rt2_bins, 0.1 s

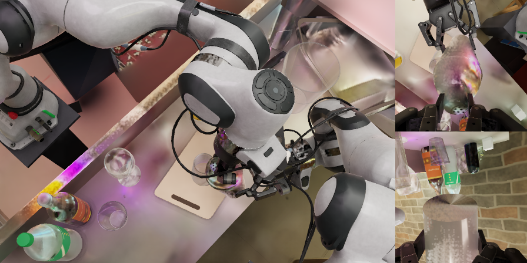R 181 -198 225, -87 48 7, -47 -87 18, 72. L 164 -160 372, -16 9 -98, -76 -65 7, 36. Camera -26 -257 1213, 25 21 -95, 64 -77 0

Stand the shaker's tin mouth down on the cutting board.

0 131 127 126 127 126 127 165 127 130 133 128 128 128 254
